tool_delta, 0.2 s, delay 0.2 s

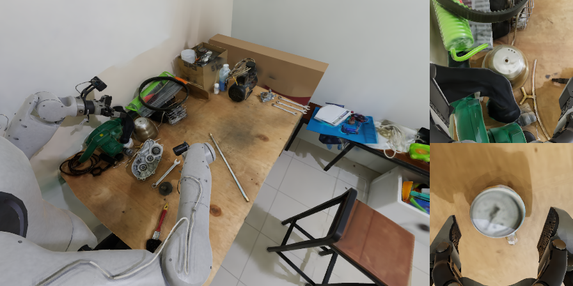R -99 739 396, -19 94 28, 83 0 56, 92. L -444 548 623, 57 56 59, 73 -1 -69, 121. Camera 770, 0 79 61, 100 0 0

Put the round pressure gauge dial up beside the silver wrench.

R501498507500500500458
